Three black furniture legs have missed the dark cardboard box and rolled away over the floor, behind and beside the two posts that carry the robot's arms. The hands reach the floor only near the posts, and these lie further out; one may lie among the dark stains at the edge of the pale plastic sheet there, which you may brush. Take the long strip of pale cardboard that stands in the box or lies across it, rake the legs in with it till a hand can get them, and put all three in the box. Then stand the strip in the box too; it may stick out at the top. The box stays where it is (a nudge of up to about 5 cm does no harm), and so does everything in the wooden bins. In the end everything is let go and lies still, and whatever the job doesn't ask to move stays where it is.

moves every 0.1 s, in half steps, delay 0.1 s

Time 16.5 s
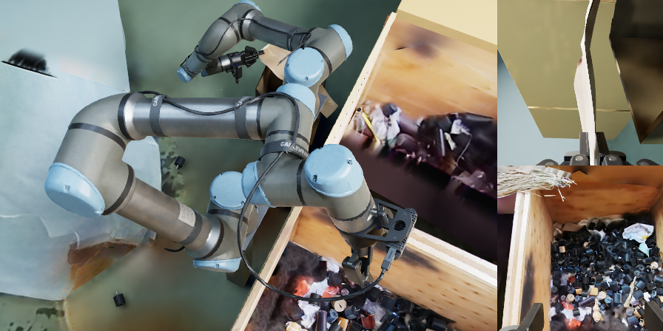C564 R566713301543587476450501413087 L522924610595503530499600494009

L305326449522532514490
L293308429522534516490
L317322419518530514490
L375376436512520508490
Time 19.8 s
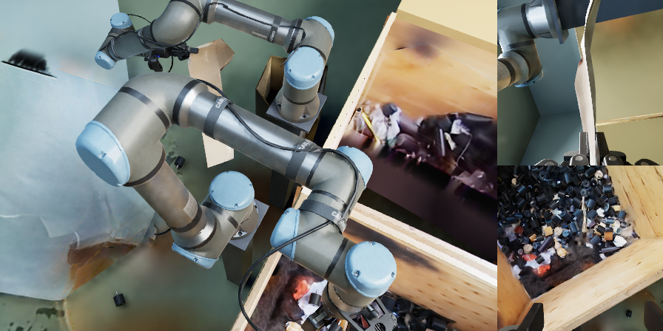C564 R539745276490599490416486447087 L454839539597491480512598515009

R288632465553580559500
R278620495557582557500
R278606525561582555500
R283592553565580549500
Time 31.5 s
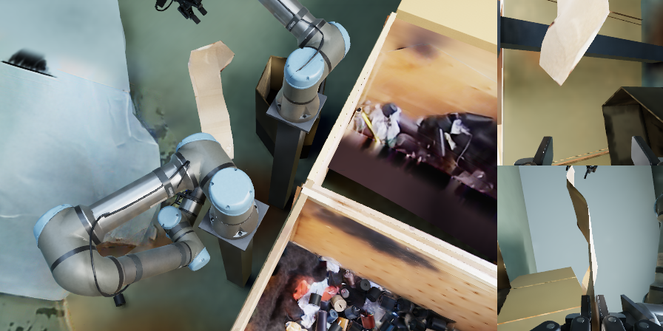C564 R470854431537483591505402480008 L459833579564553444452584525072

L504494516502504508500
hold
hold
hold
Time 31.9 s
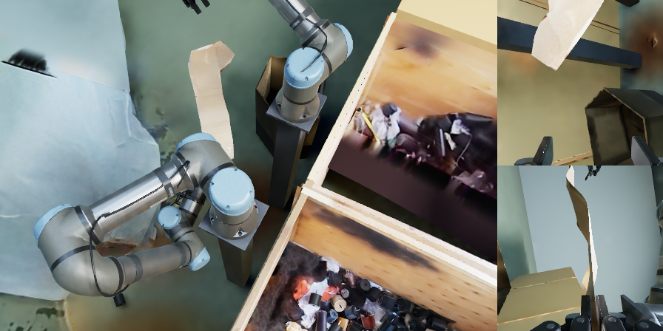C564 R470854431537483591505402480008 L459831584557559443446579529072

hold
R498504494498502502492
R490512474494508506492
R475526442484518514492
R457538407474528520492
R442544377466534524492
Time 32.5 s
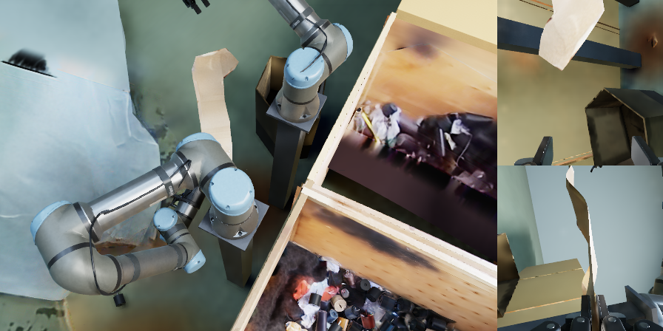C564 R468857425544491589508401486008 L460831584557559443446579529072

R426540351458538525492
R408528329450540527492
R393508312440540529492
R383486304436536529492
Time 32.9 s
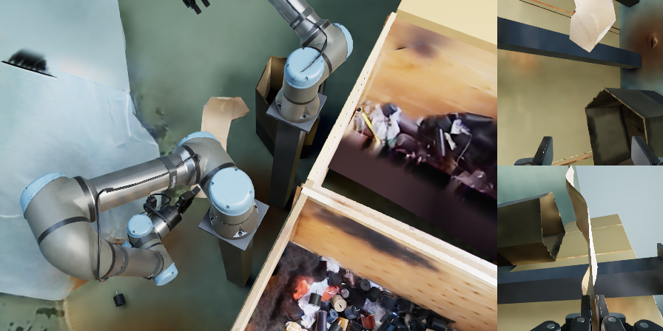C564 R454863398563522574523403509008 L460831584557559443446579529072

R379462306434530527492
R383440316438524525492
R394424336442520523492
R410420363450516521492
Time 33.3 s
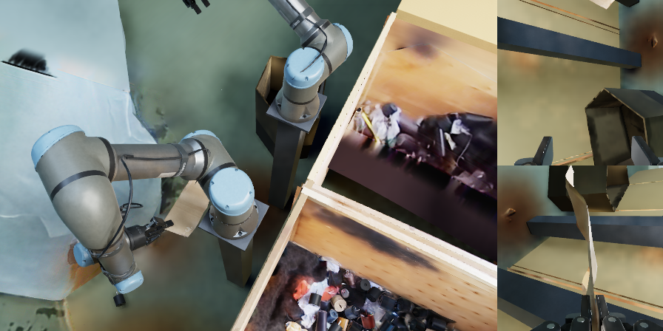C564 R434856364568558545543419539008 L460831584557559443446579529072

R431430397460510517492
R457452437474506512492
R480478472488502506492
R494494494
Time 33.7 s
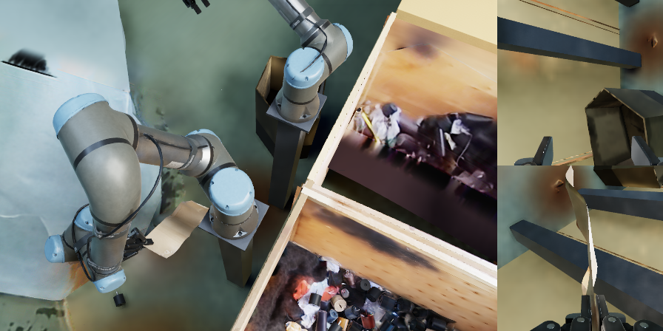C564 R423845347564572526553434553008 L460831584557559443446579529072

hold
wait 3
R490506490498500500492
R470526468490502502492
R441558435480506504492
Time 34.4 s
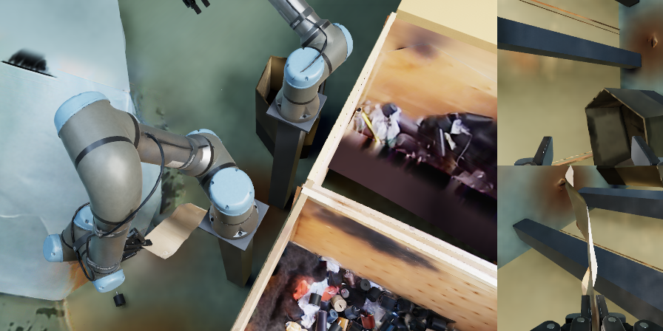C564 R421846346564573525553435554008 L460831584557559443446579529072

R411590407468508506492
R388618386460510507492
R370640374452510511492
R364656370448510513492
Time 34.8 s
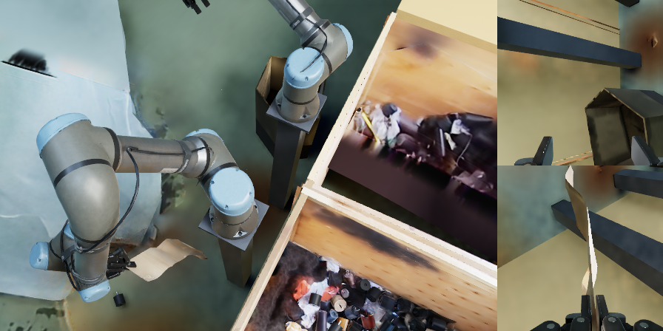C564 R405862328561579506559450564008 L460831584557559443446579529072

R364666374444508517492
R372668386444506517492
R385664402446504519492
R403652419450504519492
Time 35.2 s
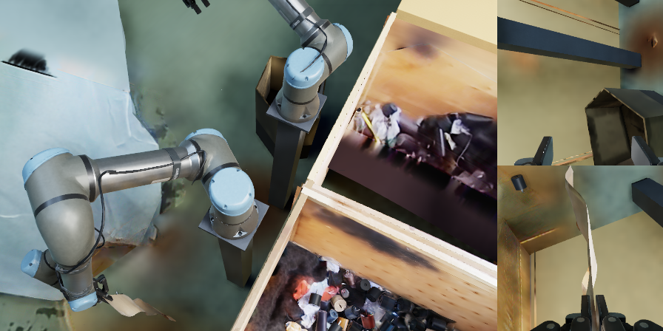C564 R380892306552582474566481573008 L460831584557559443446579529072

R425636437454502521492
R447612455462502517492
R466584472470500514492
R482552484482500508492
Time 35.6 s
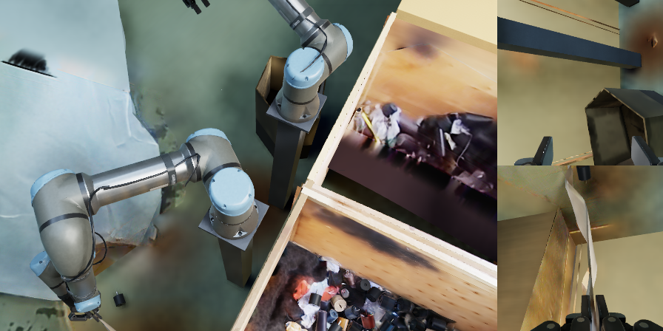C564 R367915295542577452567510573008 L460831584557559443446579529072

R494524494492500504492
R500508498
hold
R502504500
